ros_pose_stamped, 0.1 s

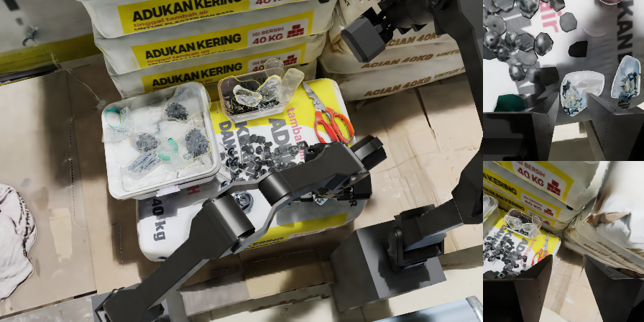R 350 -271 379, 52 0 -85, 37 -90 23, 39. L 179 -169 17, 14 -4 -99, -21 -98 1, 35. Camera -86 79 1025, 35 -9 -93, -25 -97 0
right_pose: {position: {x: 0.3495, y: -0.2707, z: 0.3790}, orientation: {x: 0.937, y: 0.217, z: 0.266, w: 0.060}}
right_gripper: {position: 0.0394}
left_pose: {position: {x: 0.1791, y: -0.1689, z: 0.0174}, orientation: {x: 0.992, y: -0.106, z: 0.071, w: 0.013}}
left_gripper: {position: 0.0346}

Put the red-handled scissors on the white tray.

right_gripper: {position: 0.0403}
left_pose: {position: {x: 0.1802, y: -0.1680, z: 0.0197}, orientation: {x: 0.992, y: -0.105, z: 0.071, w: 0.014}}
left_gripper: {position: 0.0336}
